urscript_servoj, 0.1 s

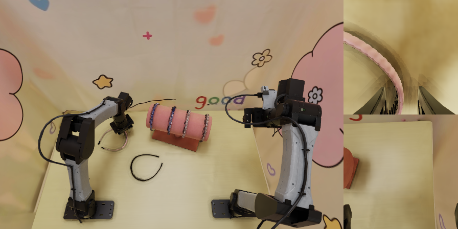R joints -13 76 98 -85 -5 -11, 267 -358 312, 47 -2 -88, -2 -100 1, 98. L joints -16 119 85 -56 0 -52, 369 205 21, -1 0 -100, 58 -81 0, 32. Camera -98 -22 912, 54 -2 -84, -1 -100 2
servoj([-0.2277, 1.3229, 1.7126, -1.4822, -0.0873, -0.1945]) # right
rq_move(0) # right
servoj([-0.2801, 2.0849, 1.4810, -0.9711, 0.0024, -0.9003]) # left
rq_move(171) # left

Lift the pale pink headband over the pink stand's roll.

servoj([-0.2828, 2.0993, 1.4689, -0.9535, 0.0052, -0.8943]) # left
rq_move(255) # left
